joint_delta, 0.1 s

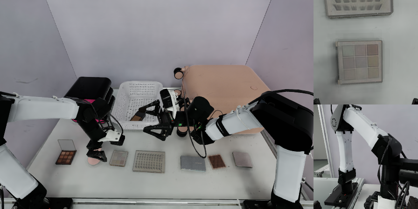R joints 51 111 55 74 -50 17, 203 45 286, -21 96 21, 97 22 -5, 91. L joints -30 95 55 -46 19 65, 217 213 74, -11 -31 -94, -99 12 7, 91. Camera -166 0 682, 75 1 -67, 1 -100 0

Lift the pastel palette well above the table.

R507481511501497499501 L482482490545490466501
